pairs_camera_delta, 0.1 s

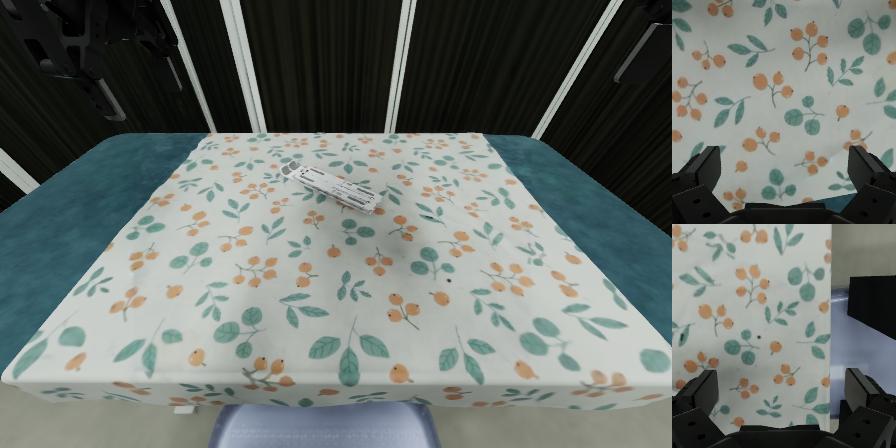R 238 -89 161, -1 72 70, -4 70 -72, 85. L -221 -147 281, 2 70 71, -19 70 -69, 85. Camera 361, 0 -71 -71

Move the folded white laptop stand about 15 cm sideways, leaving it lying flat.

L: position x=+21 y=-16 z=+51 rotation rx=-0.9 ry=+3.2 rz=+3.2
